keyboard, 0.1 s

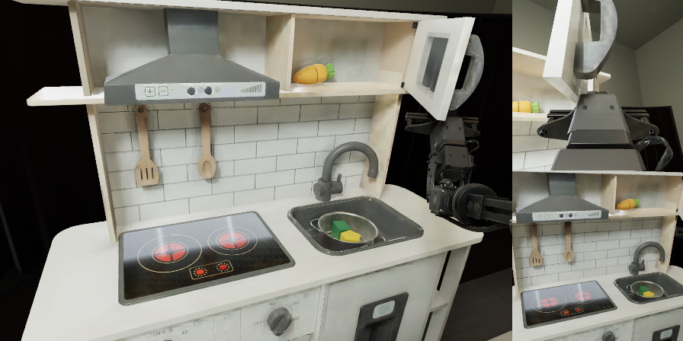R 284 88 507, 15 -67 73, 98 1 -19, 0. Camera 351, 1 38 93, 100 -3 0

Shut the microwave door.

> a12 w4 q2
